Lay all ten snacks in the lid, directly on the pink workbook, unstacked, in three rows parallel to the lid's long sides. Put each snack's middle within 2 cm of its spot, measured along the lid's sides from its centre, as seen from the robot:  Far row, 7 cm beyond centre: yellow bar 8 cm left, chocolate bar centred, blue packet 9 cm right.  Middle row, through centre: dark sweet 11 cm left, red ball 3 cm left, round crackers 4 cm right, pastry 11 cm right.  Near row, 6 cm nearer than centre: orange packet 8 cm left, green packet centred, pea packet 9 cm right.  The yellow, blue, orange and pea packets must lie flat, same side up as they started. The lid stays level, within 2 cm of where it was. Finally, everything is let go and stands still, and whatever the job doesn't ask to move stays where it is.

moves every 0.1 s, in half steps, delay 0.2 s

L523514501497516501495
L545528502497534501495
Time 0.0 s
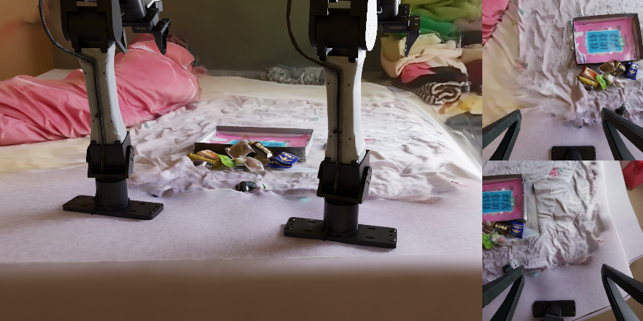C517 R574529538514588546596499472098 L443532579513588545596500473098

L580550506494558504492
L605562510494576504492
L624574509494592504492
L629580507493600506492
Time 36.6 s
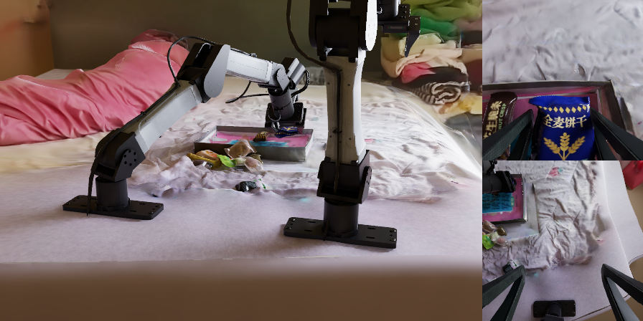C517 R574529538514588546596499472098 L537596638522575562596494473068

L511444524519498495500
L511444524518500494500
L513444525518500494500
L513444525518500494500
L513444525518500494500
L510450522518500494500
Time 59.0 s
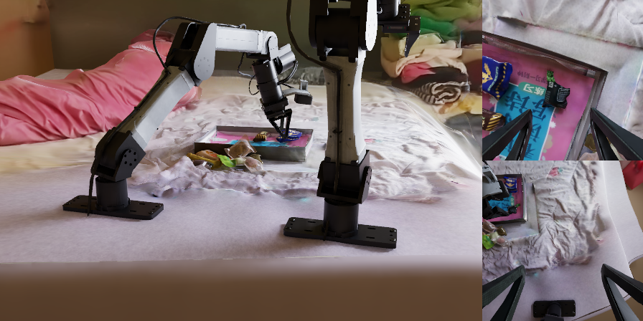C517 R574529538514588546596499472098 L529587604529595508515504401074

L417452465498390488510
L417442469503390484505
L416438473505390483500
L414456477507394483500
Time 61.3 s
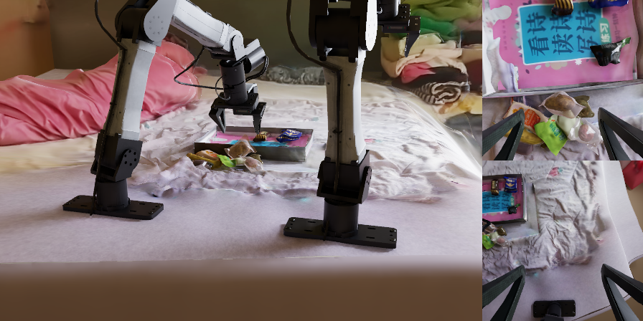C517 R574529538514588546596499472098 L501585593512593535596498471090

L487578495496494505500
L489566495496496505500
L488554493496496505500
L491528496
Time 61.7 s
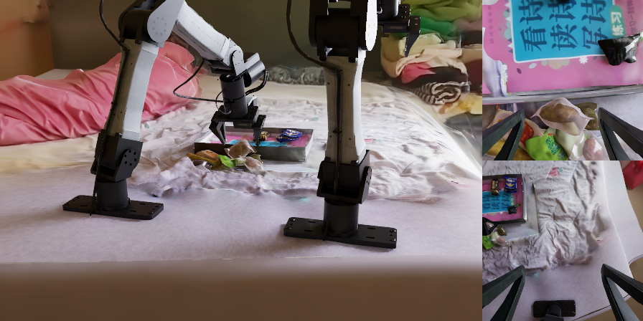C517 R574529538514588546596499472098 L501595593512593535596498473090

L491512496
L492504499499496502495
L492504499499496502495
L492504499499498502492
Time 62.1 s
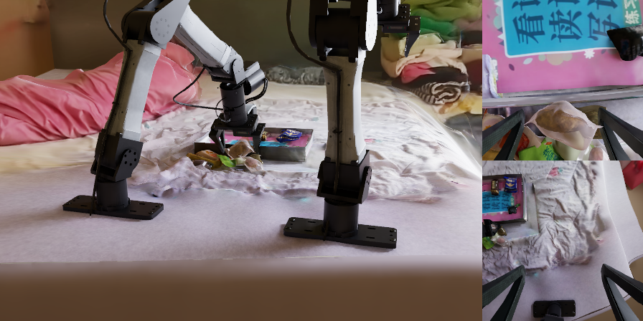C517 R574529538514588546596499472098 L500599593511593534596499473089

L492504499499498502492
L493504497499498502492
L493504497499498502492
L493504497499498502492
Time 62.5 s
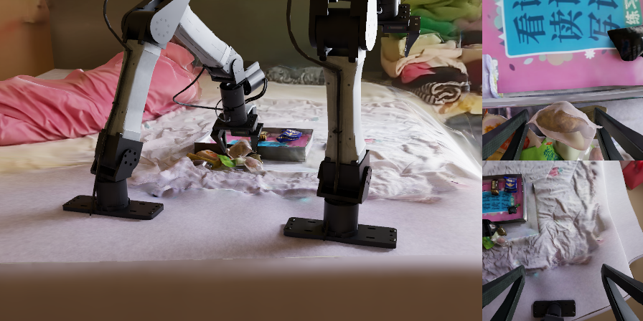C517 R574529538514588546596499472098 L500599593511593534596499473078

L493504497499498502492
L493504497499498502492
L494504498499498502492
L496502500499498502492
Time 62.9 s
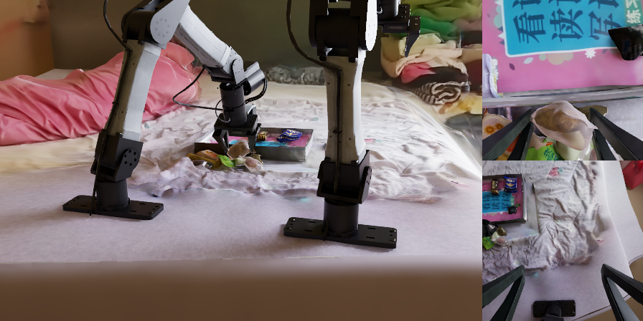C517 R574529538514588546596499472098 L500599593511594534596499473066

L496502500500498500492
L496502498500498500492
L496502498499498502495
L496502498499498502506
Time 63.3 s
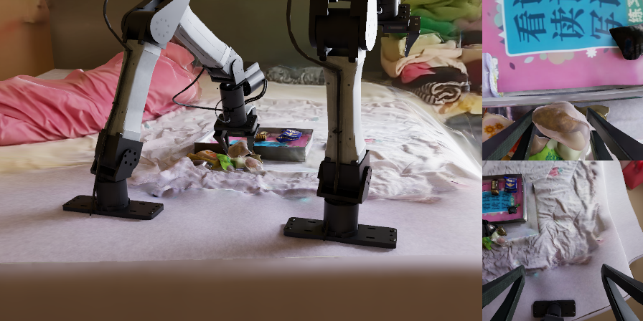C517 R574529538514588546596499472098 L500599593510594534596499473062

L496476498
L496450498
L503410503503500499500
L515374515509504493500
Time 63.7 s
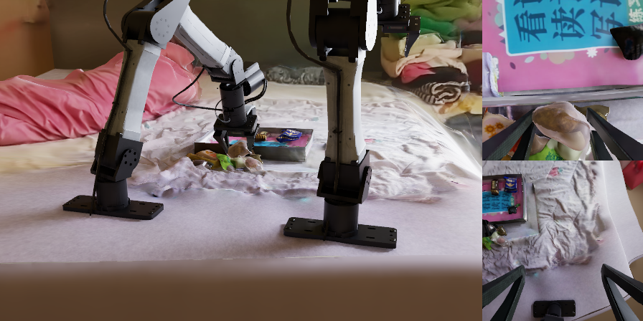C517 R574529538514588546596499472098 L499599592509594532596500474062

L556358548517508486500
L588364568520512484500
L623410574515518485500
L640470568506522492500
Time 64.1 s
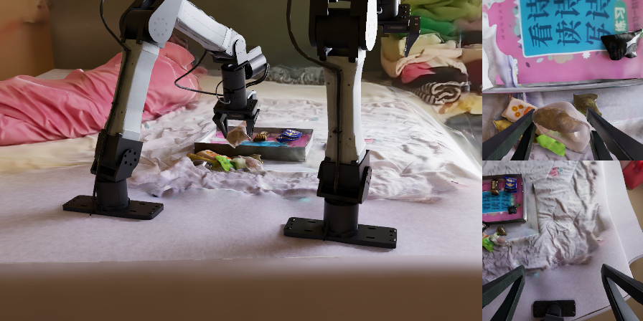C517 R574529538514588546596499472098 L501585594508594532596501473062

L649508548498526495500
L655508540499528493500
L638502533506524485500
L621504532513522479500
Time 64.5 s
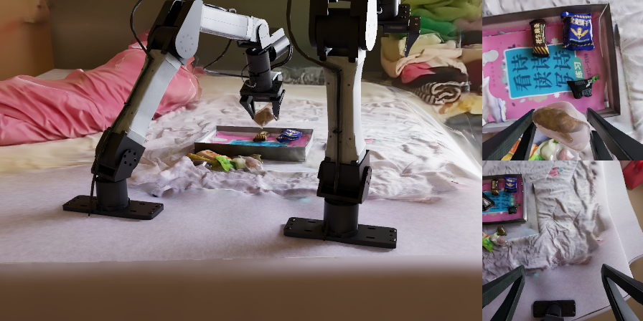C517 R574529538514588546596499472098 L520580608514593534594498467062

L565516530514512488500
L526526537512502498500
L506520522506500502500
L508510512
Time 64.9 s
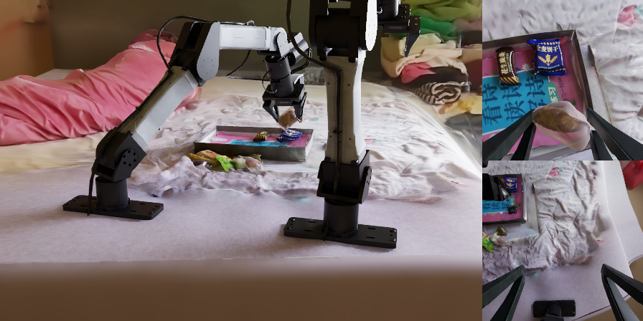C517 R574529538514588546596499472098 L534583614522590538592494461062

L509496508
L511488509505502498500
L512486507505502498500
L512488507505502498500
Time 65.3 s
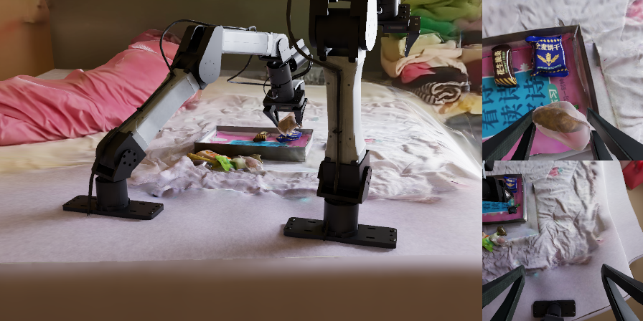C517 R574529538514588546596499472098 L534586615520590538592496461062

L508492506
L509494504
L509494504
L509494504
L509494504
L509494504
L509494504
L509494504
L509494504
L509494504
L508494501
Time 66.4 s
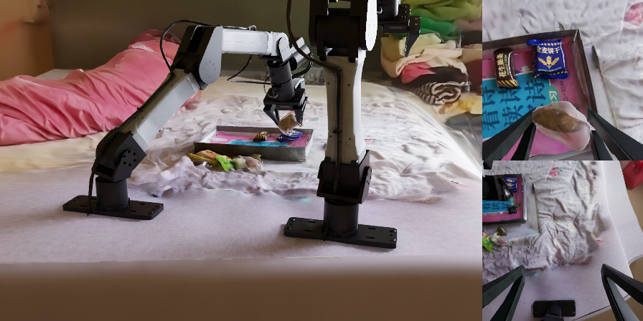C517 R574529538514588546596499472098 L535585616521590539592496461062

L506496501
L506496501
L506496501
L506496501
L506496501
L506496501
L506496501
L506498501
L504500500
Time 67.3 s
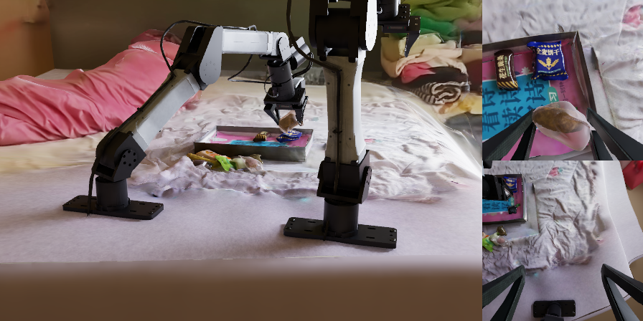C517 R574529538514588546596499472098 L535585616521589540592496461062

L503502499
L503500497
L503500497
L503500497
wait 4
L508518492497504501500
L515538485496504505500
L513554486493504506500
L511566485492504508500
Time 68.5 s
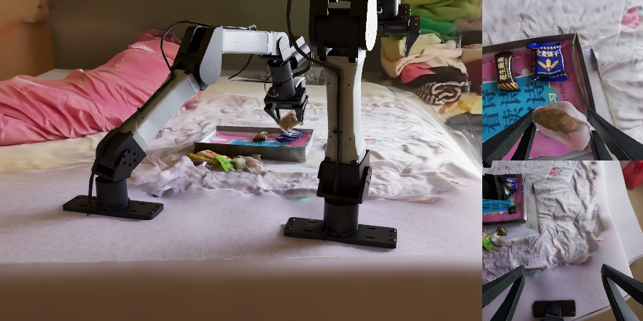C517 R574529538514588546596499472098 L535585617521589540592496461062

L512548488497504503500
L508532486
L504520484497502503514
L503510484497502501511
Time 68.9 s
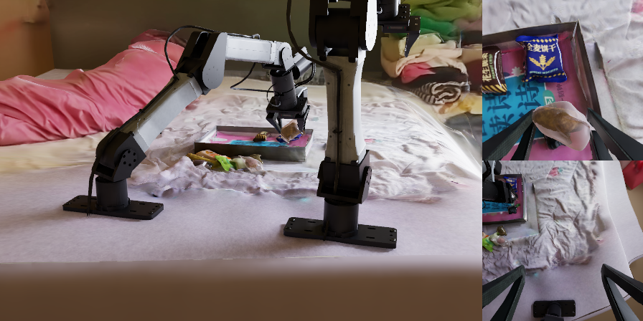C517 R574529538514588546596499472098 L537592617520590539592497460062

L504506484497502501505
L504506484
L504502484
L504502484
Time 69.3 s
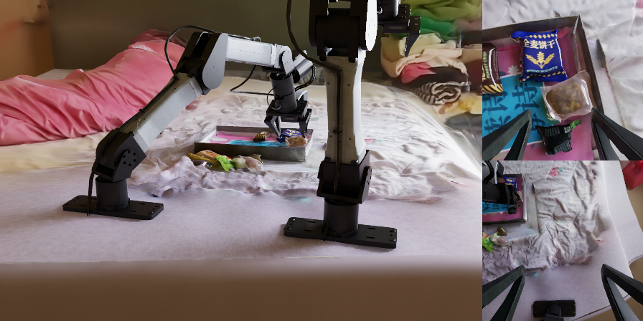C517 R574529538514588546596499472098 L536594617520590539592497460073

L503476484500502500500
L503450484
L484426461492488499500
L475402446490472493500
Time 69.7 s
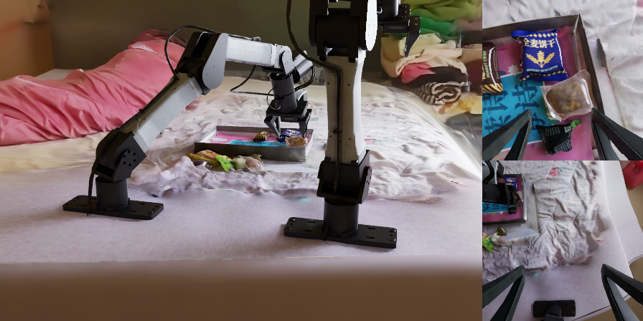C517 R574529538514588546596499472098 L536594616519591537592498460073

L451422412480446491495
L436426390476424485495
L427438365470412479492
L426454353465406474492
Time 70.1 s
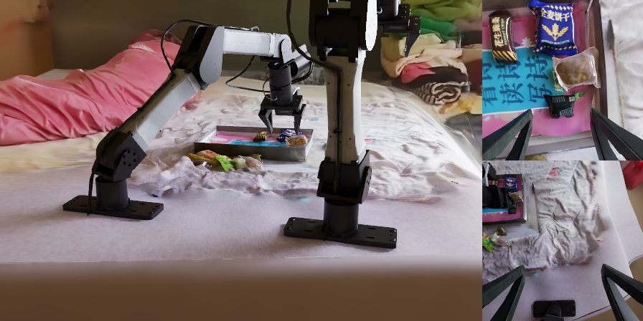C517 R574529538514588546596499472098 L529588606510595530596498474070

L432466347462404466492
L439470346463404460492
L450494366466414462493
L462516386469424465500
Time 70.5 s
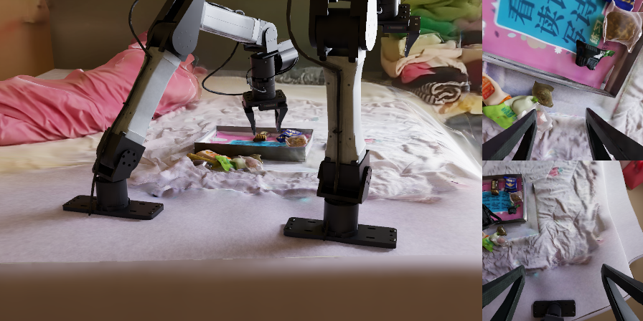C517 R574529538514588546596499472098 L515584584507598518598489518058

L469546435480444481500
L466566473486460496500
L478544491493476501500
L482522490495486502500
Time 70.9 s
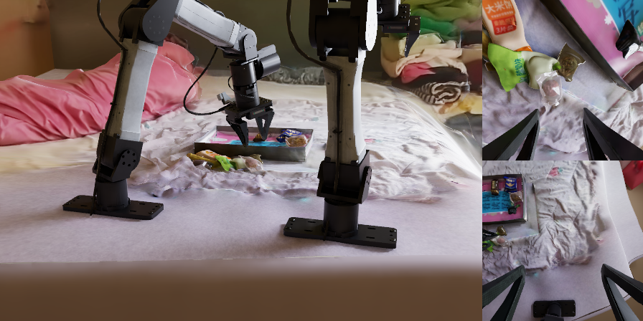C517 R574529538514588546596499472098 L509588571516598512583480552053

L487514490495490502500
L487514490497492503500
L487514490497494503500
L485514489497494503500
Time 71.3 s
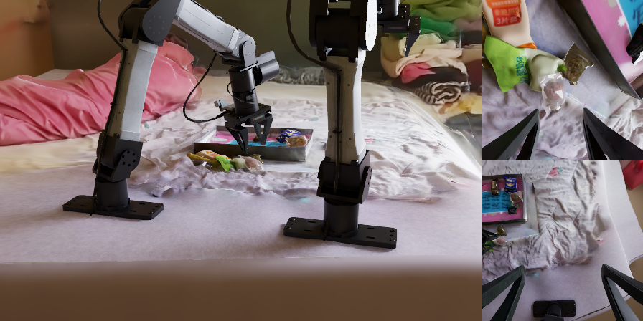C517 R574529538514588546596499472098 L509590571516598512580480556053

L485514489497496503500
L487514490497496503500
L487512490497496503500
L487512490497496503500
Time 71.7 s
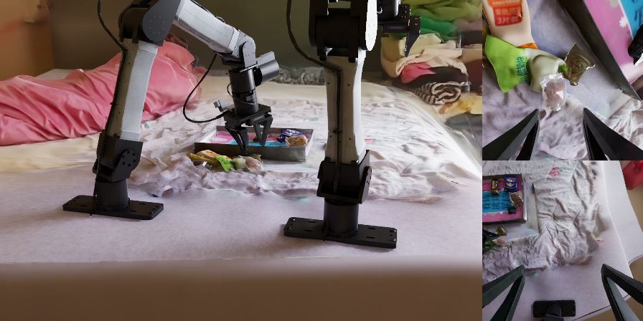C517 R574529538514588546596499472098 L508590571516598512580480557053

L487512490497496503500
L487512490497496503500
L487512490497496503500
L490508493
L494502498
hold
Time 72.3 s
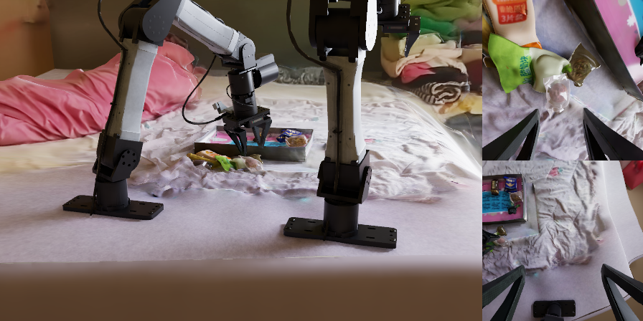C517 R574529538514588546596499472098 L507592570515598511580482557053

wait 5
L500496500
L500496500
L499496502
L504516502
